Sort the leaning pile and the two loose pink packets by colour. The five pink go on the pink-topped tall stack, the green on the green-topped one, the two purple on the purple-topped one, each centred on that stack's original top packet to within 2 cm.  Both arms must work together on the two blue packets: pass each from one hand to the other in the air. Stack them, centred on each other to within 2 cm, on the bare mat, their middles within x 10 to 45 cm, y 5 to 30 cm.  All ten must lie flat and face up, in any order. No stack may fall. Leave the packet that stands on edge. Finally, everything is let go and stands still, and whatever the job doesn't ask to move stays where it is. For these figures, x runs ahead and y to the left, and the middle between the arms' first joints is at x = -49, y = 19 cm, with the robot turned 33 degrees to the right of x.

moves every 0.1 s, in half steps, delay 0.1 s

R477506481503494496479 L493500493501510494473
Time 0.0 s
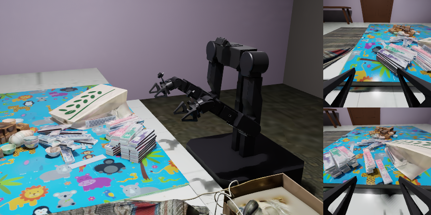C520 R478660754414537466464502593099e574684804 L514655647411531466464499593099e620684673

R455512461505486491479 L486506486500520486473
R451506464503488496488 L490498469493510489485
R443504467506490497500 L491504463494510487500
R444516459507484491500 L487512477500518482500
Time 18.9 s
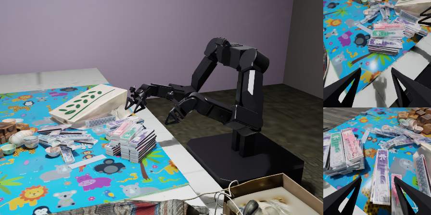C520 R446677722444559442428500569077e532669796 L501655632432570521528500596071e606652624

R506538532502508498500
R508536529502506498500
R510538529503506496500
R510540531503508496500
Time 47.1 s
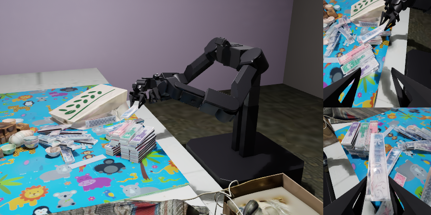C520 R453673730482562423403502525048e517649818 L484642672459571557582502557072e572630624

R500446502497478506490 L466514571504524498500
R498450500499480506490 L468520570504524498500
R501450496497476506490 L469530562502526498500e439476542
R500452496497478506490 L471532556501522496500e443476541
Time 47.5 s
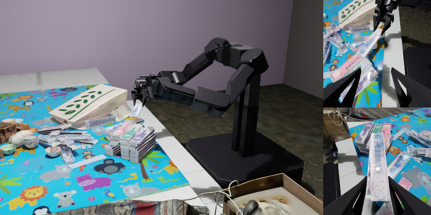C520 R460671729498561421400503505048e515646818 L479646685470569566592501540072e563628631

R495454495497482506490 L477538541500516496500
R497456490497482506490 L484540530502512498500
R496458486497484506490 L487538524501508496500
R491458489497488506490 L489530526502506498500
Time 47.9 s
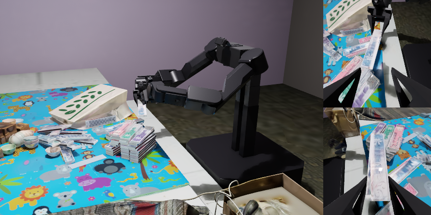C520 R464670728508561421400503493048e512643817 L476652689477571567595501532072e556626636

R487456490497492506490 L493518523
R488456483495490507490 L495510521504504498500
R491456479495488507490 L496508517
R491458477495490505490 L494508517
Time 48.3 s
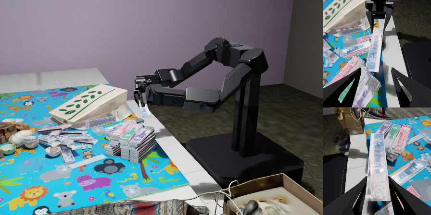C520 R466670728514562423401503484048e511641815 L476656690479571567596500529072e554627638

R494458481495488505490 L497506521502504500500
R492458483495490505490 L497506521
R488456481495490507490 L495508521502504500500
R488456483495492507490 L494504519
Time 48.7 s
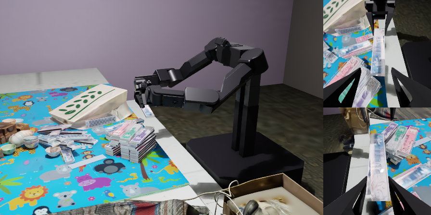C520 R469670726521561424403503475048e509640813 L475658691480571567596501528072e554627639

R480458486495498507490 L494500517e491492507
R479460491497500506490 L496498517e492492503
R479460491497500506490 L499502510
R479458491497500506490 L497498506
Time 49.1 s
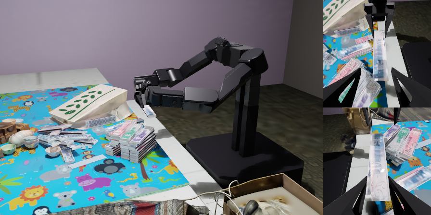C520 R469671725523562424404504474048e508640812 L475658693481570569596500527072e553626640

R479456491495500507490 L497498506
R479456491495500507490 L497498506
R479456491495502507490 L497498504
R479456491495502507490 L497498504
R481456490495500507490 L497498504
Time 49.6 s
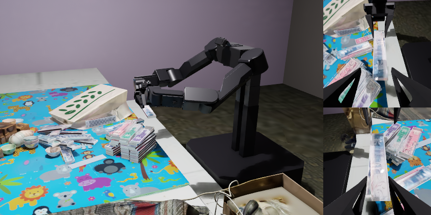C520 R469671725523562425403504474048e508639812 L475658693481570568596500527072e553626640

R483456490495500507490 L499498506
R481456490495500507490 L499500508
R483456490495500507490 L501500508
R481456490495500507490 L501498508
R483456490495500507490 L501498508
R481456490495500507490 L501500508
R483456490495500507490 L499498508
R483456490495500509490 L501498508
R483456490493498509490 L501498508
R481458492495500507490 L501498508
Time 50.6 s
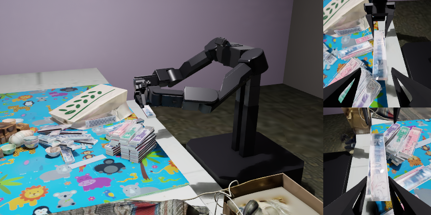C520 R469671725523561424403504474048e508639812 L475658692480570568596500528072e553626640

R481458492495500507490 L501498508
R481456490495500507490 L501498508
R481456490495500507490 L499498506
R481456490495500507490 L499500506
R481456490495500507490 L499498506
R481454490495500507490 L499498506
R481454490495500507490 L508506513500500502509
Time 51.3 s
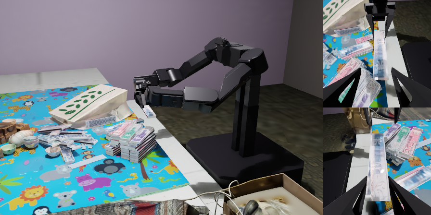C520 R469669725523561424404503474048e508639812 L475658692480571568596500528072e553627640

R483466492495500507490 L514514518500500502509
R489476495 L520530518500504502505
R487478496 L515542506
R487478496 L506532501
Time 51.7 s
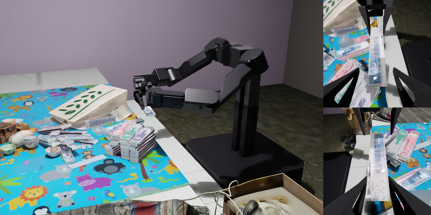C520 R468668724522561424404502473048e508638811 L477663695481572567596501527080e554629640

R487478496 L502526500
R487478496 L500524502
R488478498 L501524506
R488478498 L501522508e498502502
